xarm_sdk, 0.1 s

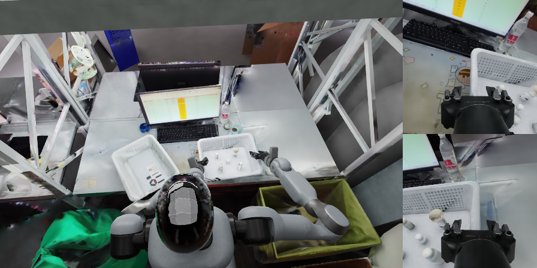R 536 -429 96, 72 18 -67, 8 -98 -17, 62. L 508 -70 98, 72 -17 -68, 7 -95 31, 61. Camera -136 -29 1316, 57 -4 -82, -7 -100 0
right.set_servo_cartesian([535.8, -428.6, 96.3, -166.0, -46.0, -5.3])
right.set_gripper_position(514)
left.set_servo_cartesian([508.2, -70.4, 97.6, 155.1, -41.9, 21.6])
left.set_gripper_position(509)

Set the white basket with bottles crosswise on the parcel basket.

right.set_servo_cartesian([535.9, -429.0, 96.3, -166.1, -46.1, -5.4])
right.set_gripper_position(471)
left.set_gripper_position(469)
